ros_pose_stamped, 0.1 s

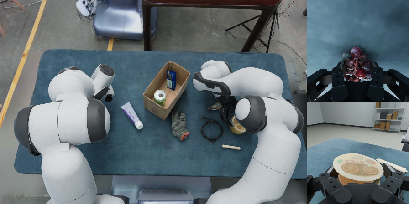R 422 -379 62, -82 -50 -26, -53 85 2, 85. L 475 396 26, -20 46 -87, -92 -40 0, 43. Camera 31 53 1126, 41 0 -91, 3 -100 2
right_pose: {position: {x: 0.4216, y: -0.3786, z: 0.0619}, orientation: {x: 0.222, y: -0.762, z: 0.160, w: 0.587}}
right_gripper: {position: 0.0850}
left_pose: {position: {x: 0.4750, y: 0.3960, z: 0.0262}, orientation: {x: -0.807, y: 0.530, z: 0.215, w: 0.143}}
left_gripper: {position: 0.0433}

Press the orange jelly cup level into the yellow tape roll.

right_pose: {position: {x: 0.4219, y: -0.3799, z: 0.0640}, orientation: {x: 0.220, y: -0.763, z: 0.165, w: 0.585}}
left_pose: {position: {x: 0.4729, y: 0.3960, z: 0.0254}, orientation: {x: -0.807, y: 0.531, z: 0.219, w: 0.140}}
left_gripper: {position: 0.0034}
